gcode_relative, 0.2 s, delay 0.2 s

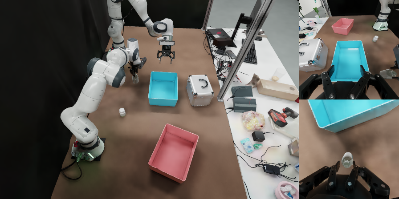R 211 163 107, 0 0 -100, -33 -94 0, 50. L 477 159 243, 0 -70 -71, -100 1 0, 88. Camera 431 -981 1180, -5 62 -78, 100 8 0

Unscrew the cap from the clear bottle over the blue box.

T1 G91 G1 X0.0 Y0.0 Z0.0 A0.0 B0.0 C0.0 S50.4
